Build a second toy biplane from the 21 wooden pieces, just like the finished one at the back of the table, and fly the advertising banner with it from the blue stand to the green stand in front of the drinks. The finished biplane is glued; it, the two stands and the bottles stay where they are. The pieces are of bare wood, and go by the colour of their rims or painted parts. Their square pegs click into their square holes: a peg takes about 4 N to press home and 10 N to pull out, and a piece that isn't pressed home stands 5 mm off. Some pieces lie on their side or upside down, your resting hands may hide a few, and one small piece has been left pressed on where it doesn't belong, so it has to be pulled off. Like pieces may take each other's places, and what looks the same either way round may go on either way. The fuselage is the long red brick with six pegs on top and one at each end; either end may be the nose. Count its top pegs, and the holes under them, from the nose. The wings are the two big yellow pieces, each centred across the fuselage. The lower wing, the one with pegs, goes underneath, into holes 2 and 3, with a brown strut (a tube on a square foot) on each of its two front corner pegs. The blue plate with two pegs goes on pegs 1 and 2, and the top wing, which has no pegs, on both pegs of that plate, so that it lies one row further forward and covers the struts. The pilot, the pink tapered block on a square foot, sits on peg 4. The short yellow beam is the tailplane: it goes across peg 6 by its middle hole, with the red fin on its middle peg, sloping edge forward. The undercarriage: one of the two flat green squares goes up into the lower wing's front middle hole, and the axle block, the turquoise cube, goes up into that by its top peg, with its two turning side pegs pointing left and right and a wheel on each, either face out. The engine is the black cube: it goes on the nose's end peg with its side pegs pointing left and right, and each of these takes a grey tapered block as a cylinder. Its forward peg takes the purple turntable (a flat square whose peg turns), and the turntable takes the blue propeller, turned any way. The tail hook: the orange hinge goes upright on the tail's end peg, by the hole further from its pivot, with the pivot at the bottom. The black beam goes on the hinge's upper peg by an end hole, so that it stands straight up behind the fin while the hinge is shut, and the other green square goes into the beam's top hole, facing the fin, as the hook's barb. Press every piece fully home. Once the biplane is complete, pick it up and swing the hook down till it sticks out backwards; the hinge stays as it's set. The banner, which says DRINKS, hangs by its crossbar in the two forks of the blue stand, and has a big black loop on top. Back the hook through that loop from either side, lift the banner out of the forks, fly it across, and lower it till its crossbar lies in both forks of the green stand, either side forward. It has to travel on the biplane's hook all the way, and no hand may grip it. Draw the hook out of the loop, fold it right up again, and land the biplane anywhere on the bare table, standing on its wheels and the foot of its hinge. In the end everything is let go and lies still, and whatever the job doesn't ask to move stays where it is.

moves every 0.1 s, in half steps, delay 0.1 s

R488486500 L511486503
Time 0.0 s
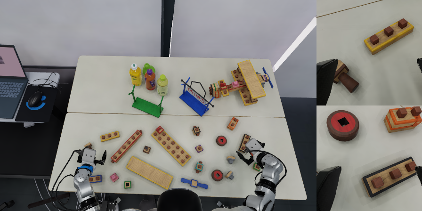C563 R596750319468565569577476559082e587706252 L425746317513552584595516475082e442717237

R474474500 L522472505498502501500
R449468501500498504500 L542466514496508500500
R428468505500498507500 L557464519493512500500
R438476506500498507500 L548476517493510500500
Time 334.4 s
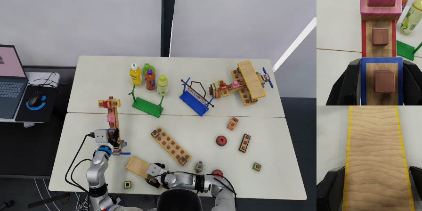C563 R481763290432562539548497588066e558719269 L451720333519540589597480488031e445718253

R499502498502498499486
R500502500502500499486
R499502498502500499486
hold
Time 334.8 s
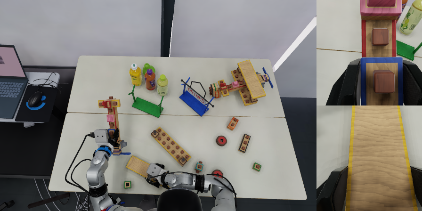C563 R481763290431561539547497588063e558719269 L451720333519540589597480488031e445718253

hold
hold
hold
R503482498 L506500499
R508464497 L511498498501498502490
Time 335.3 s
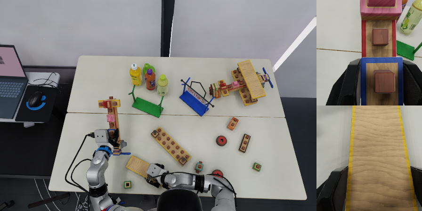C563 R481762290432561539547496588063e559719269 L451720333519540590597481488031e445718253

R514438500 L524496492497506502490
R515416509 L534494486491514501490
R511432507 L529494489493514500490
R521436508500504504490 L534492486491518501490
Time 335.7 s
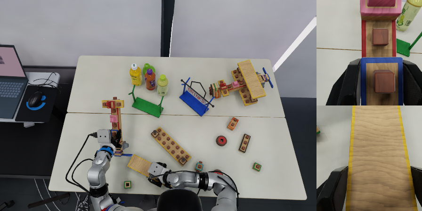C563 R484754290432563539547495588063e561716271 L454719331522543588597482484031e445718254

R533434512501508506490 L543494483489522502490
R537430517504510507490 L549492481489526505490
R544434518505516509490 L556496480487528506490e484474508
R553438521508522509490 L562500478486530508490e481470507
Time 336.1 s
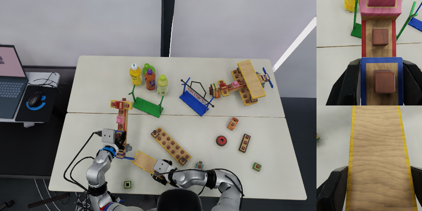C563 R490745292434561543550495586063e566713271 L461717328532548582595483473031e443715256

R550448521507522507490 L558502480489528505490
R554454519508522509490 L559506482489526505490
R561458519508526509490 L559508482489528509490
R560466522508526509490 L555506482491526508490e487470510
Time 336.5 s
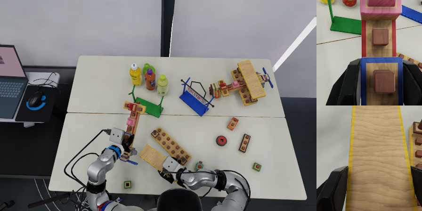C563 R500738296438558553561493579063e573711268 L471717324543554572590485458031e441711258

R554470523508524509490 L549512484489524509490e484468505
R566478530508528509490 L553510486491522508490
R569482532509528506490 L556512489491522505490
R572482533513528506490 L550514490491520508490
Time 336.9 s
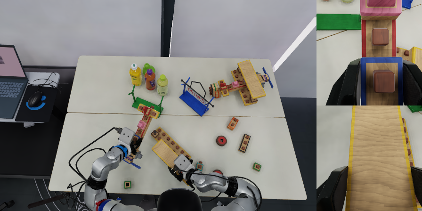C563 R511736299447556563574494567063e582708260 L480718321549560563583489445031e439706261

R574482532513526506490 L549520488490522511490e501476521
R581484532515526505490 L552520489490522511490e500472523
R580476526518526510490 L559528489487522513490
R580474516519524512490 L572530491487524513490
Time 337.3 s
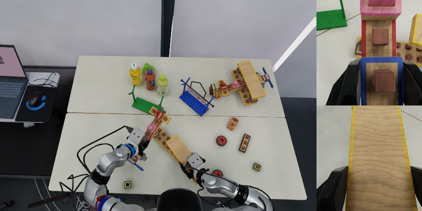C563 R525737303457553573584493554063e589703250 L488721319552567553575493435031e440702265

R565470514521520511490 L556532491488520515490
R565472521522516510490 L547540492484514517490e526488538
R569482523520516509490 L543538497487510517490e528484537
R586492525517520504490 L551540499486510516490
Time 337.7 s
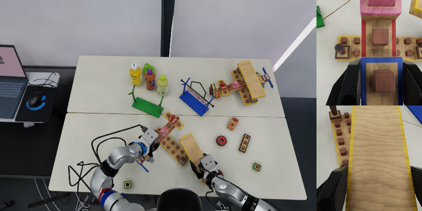C563 R538736304464547581590496543063e592697239 L498726317552575542567495426031e445701273

R583494524515514502490 L549546500484508517490
R584498521513510502490 L544548503484504517490
R585504520512506500490e499490475 L539550506485500518490
R579506517511502498490e497500480 L534554510488496519490
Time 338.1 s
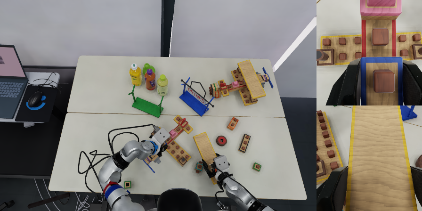C563 R552739306470544585594497534063e593692233 L506734316546582533563495423031e453700279

R571506515510502496490 L529552513492494517490e541498524
R561506512508500497490 L518546515495494515490e532496518
R550504509506500499490 L515536517498492513490
R533500508 L514520510498496508490
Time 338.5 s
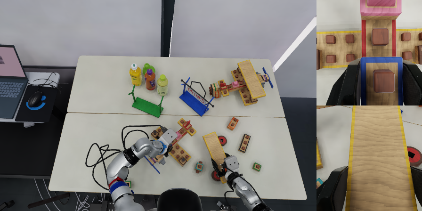C563 R563742307471542586594497533063e592693230 L511743317538588528565496424031e459701283

R523496507 L510514513
R519494507 L506512513
R520494506 L507514512
R519494507 L510512508
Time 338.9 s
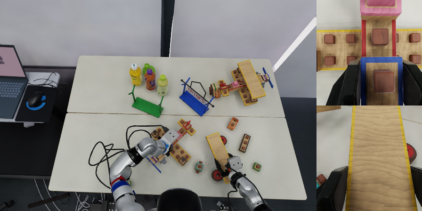C563 R566744307471542586594497533063e592694230 L511747318534590529567498426031e462702284

R517494508 L510512508
R517494508 L511512507
R516494507 L510512505
R513494506 L509508506
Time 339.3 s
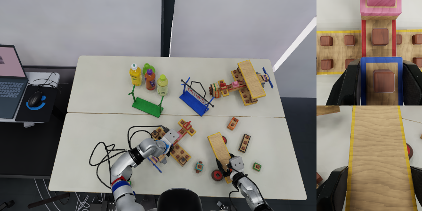C563 R568744307471541586594496533063e592694230 L512750319534590529567499426031e462703284

R511492507 L508502505
R509490506 L508498505
R506490506 L508496502
R506490506 L508496502
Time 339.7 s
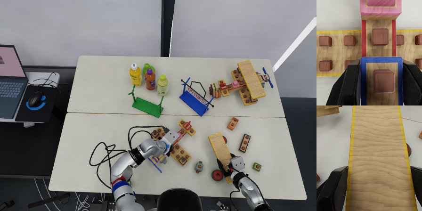C563 R569745307471541586594496533063e592695230 L512751319534590529567499426031e462703283

R506490506 L508496502
R506492506 L508494502
R505494504 L507494503
R504496502 L503494505
R501496502 L502496503
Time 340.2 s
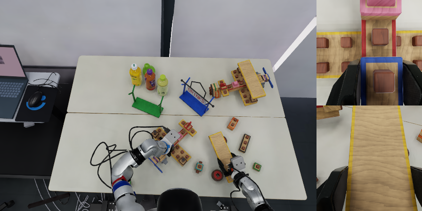C563 R569744308471540587594495533063e592694230 L513751319534590528567498426031e463704284

L501496502
hold
hold
hold
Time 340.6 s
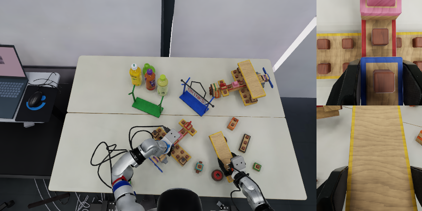C563 R570743308471540587594495533063e592694230 L513751319534589529567498426031e463704284

L498502504502498499490
L493506507
L494506506
L491510505
L493512500
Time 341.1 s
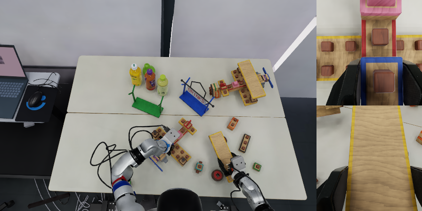C563 R569743308471540587594495534063e592694230 L513750320535589530567499426031e463704284

L493512500
L494510499
L494508499
L494508499
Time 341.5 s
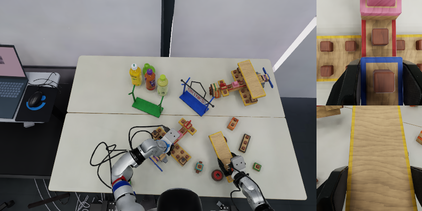C563 R569743308471540587594495534063e592694230 L513751320535589530567499426031e463704283

L494508499
L496506500
L496502500
hold
hold
